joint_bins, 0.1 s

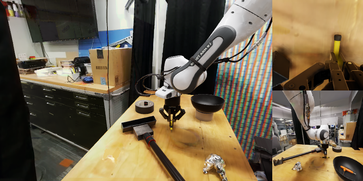R joints 12 28 -13 -118 9 144 -119, 594 -9 15, 0 0 -100, -93 -36 0, 10. Camera 385 609 420, 54 -78 -32, -83 -55 -4

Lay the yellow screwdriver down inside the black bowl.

129 122 126 128 126 122 130 0
